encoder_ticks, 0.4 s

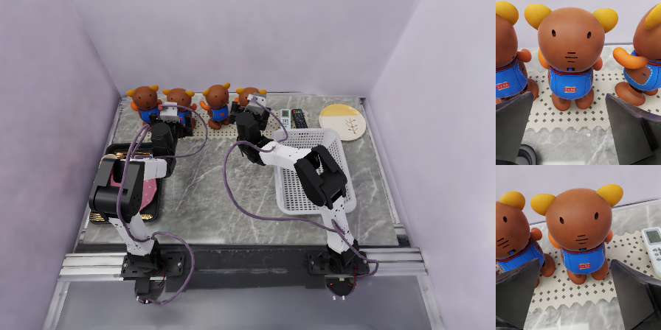R joints 39 124 85 30 44 15, 524 -13 167, 99 -8 -10, -9 -98 -16, 85. L joints -9 103 47 52 -8 2, 501 260 151, 100 -1 -7, -1 -100 -5, 86. Camera -171 12 948, 51 -2 -86, -2 -100 2
2497,3457,3014,2390,2549,2222,85,1951,3216,2577,2638,1962,2075,86

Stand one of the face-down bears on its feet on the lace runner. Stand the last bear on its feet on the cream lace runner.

2500,3464,3001,2333,2557,2222,86,1951,3217,2574,2582,1961,2077,86
